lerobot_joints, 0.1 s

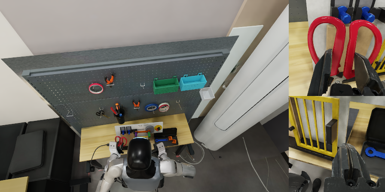R joints -9 -50 70 -5 44 -26 -22, 213 -85 126, 78 47 -42, 46 -88 -13, 0. L joints 38 29 0 -41 -23 16 -1, 202 172 184, 89 -16 -43, -16 -99 3, 30. Camera -149 -17 1328, 57 2 -82, 4 -100 0
{"right_j1.pos": -8.5, "right_j2.pos": -50.1, "right_j3.pos": 69.8, "right_j4.pos": -4.9, "right_j5.pos": 43.6, "right_j6.pos": -26.2, "right_j7.pos": -22.0, "right_grip.pos": 0, "left_j1.pos": 38.0, "left_j2.pos": 29.2, "left_j3.pos": 0.0, "left_j4.pos": -41.4, "left_j5.pos": -23.2, "left_j6.pos": 16.4, "left_j7.pos": -0.6, "left_grip.pos": 37}

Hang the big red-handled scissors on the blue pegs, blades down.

{"right_j1.pos": -8.5, "right_j2.pos": -50.1, "right_j3.pos": 69.8, "right_j4.pos": -4.9, "right_j5.pos": 43.6, "right_j6.pos": -26.2, "right_j7.pos": -22.0, "right_grip.pos": 0, "left_j1.pos": 32.4, "left_j2.pos": 13.6, "left_j3.pos": -22.6, "left_j4.pos": -38.8, "left_j5.pos": -1.8, "left_j6.pos": 13.5, "left_j7.pos": 22.2, "left_grip.pos": 22}
